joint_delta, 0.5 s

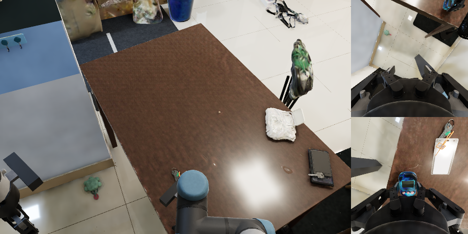R joints -185 -84 136 -142 -90 -52, 393 -145 42, 0 0 -100, 73 -68 0, 49. L joints -204 -117 117 -89 -90 17, 324 254 301, -2 2 -100, -65 -76 0, 85. Camera 103 -97 967, 61 -1 -79, -2 -100 0

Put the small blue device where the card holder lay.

R500511504487500500460
